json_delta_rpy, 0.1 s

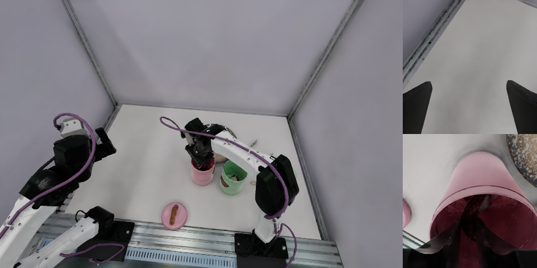R 272 -41 138, 22 24 -95, 68 -73 -3, 19. L 226 337 297, 85 41 -32, 45 -89 7, 89. Camera -113 -68 834, 62 4 -78, 9 -100 2

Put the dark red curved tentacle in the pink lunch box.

{"right": {"position": {"x": 0.4, "y": -0.3, "z": -6.4}, "rotation": {"roll": -0.4, "pitch": 0.4, "yaw": 0.0}, "grip": 0.00}}
